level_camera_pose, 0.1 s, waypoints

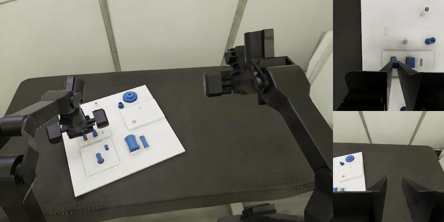R 178 436 499, -11 65 75, 99 0 15, 24. L -297 659 481, -12 95 28, 91 0 41, 7. Camera 707, 0 75 66, 100 0 0
R545609375489565575599500515024 L426665370488595528591500541007

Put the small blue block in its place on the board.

R545609375489566574599500515023 L426665370487595528591500542002
